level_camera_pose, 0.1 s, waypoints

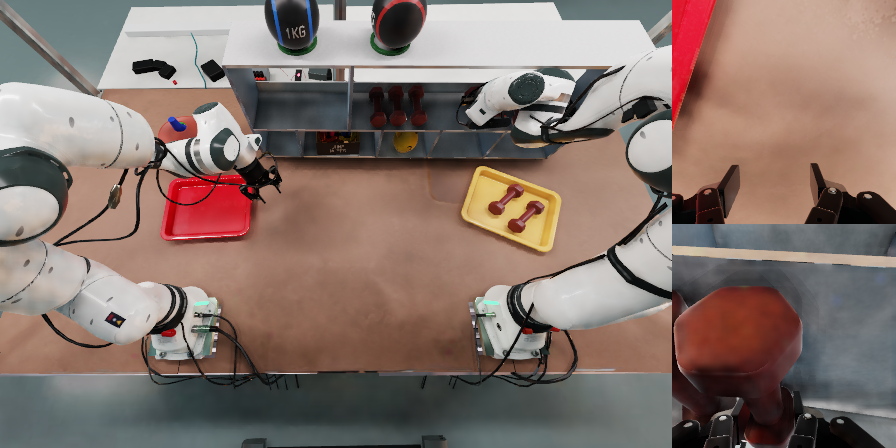R 489 720 742, 12 74 66, -99 15 1, 40. L -241 835 420, 27 94 -21, 83 -12 55, 63. Camera 935, -1 94 35, 100 1 0
R622680435512574566401515501040 L440709355527594479583488555063

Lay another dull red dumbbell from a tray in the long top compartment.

R622679435512574566401515501040 L440709355527594479583488555062
